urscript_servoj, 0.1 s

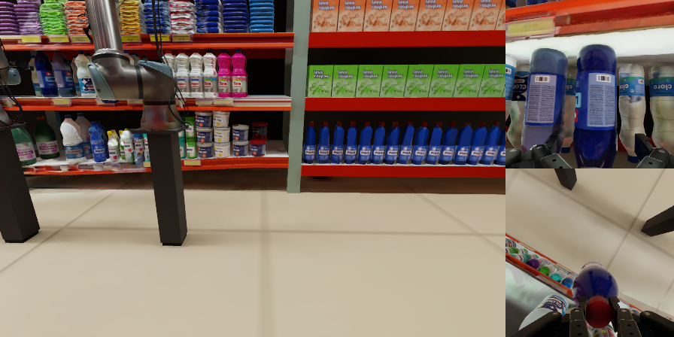R joints 123 -74 69 -84 -90 3, 432 92 842, -1 0 -100, -50 87 0, 30. L joints 118 -68 133 -232 -129 8, 501 576 750, 96 -20 -18, 20 98 -1, 87. Camera -962 -732 644, 95 3 -30, 3 -100 0
servoj([2.1518, -1.2938, 1.1982, -1.4656, -1.5716, 0.0570]) # right
rq_move(167) # right
servoj([2.0522, -1.1842, 2.3285, -4.0550, -2.2436, 0.1422]) # left
rq_move(1) # left

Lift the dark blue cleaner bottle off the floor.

servoj([2.2639, -1.1977, 1.0292, -1.4010, -1.5744, 0.1164]) # right
rq_move(255) # right
rq_move(0) # left
